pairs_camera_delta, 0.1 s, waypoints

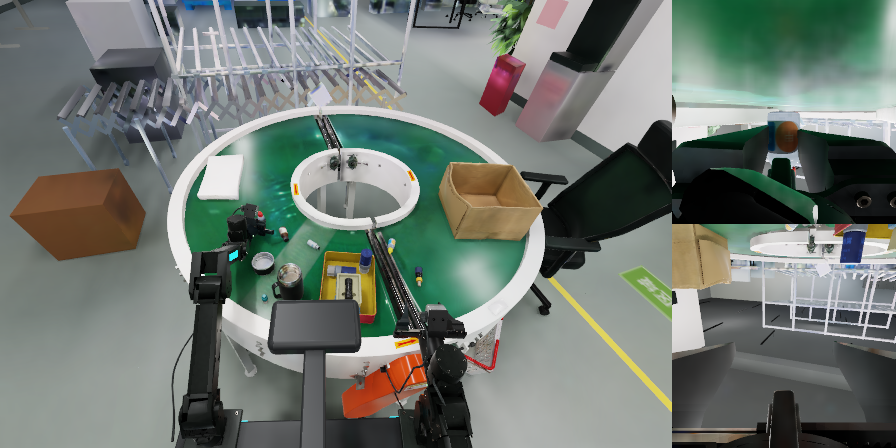R 228 217 756, 2 -67 74, -100 -2 2, 84. L -301 -15 1164, 21 -43 88, -97 -18 14, 20. Camera 870, 3 -69 -72

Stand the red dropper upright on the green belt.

R: position x=+0 y=+0 z=+0 | L: position x=-1 y=+11 z=+11 rotation rx=-0.4 ry=-0.4 rz=+0.3 grip=-10
